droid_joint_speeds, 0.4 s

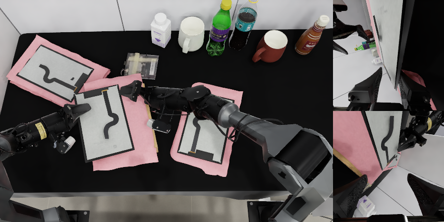R joints 39 105 -68 -89 -21 -34, 336 79 145, 35 78 -51, -8 57 82, 100. L joints 25 96 -33 93 -63 69, 319 244 86, 54 -71 -44, -9 47 -88, 37. Camera -11 -3 857, 39 0 -92, -4 -100 -1

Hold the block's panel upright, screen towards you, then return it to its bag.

[0.01, 0.00, 0.00, 0.00, 0.00, 0.00, 0.00, 0.00, 0.00, 0.00, 0.00, 0.00, 0.00, 0.64]
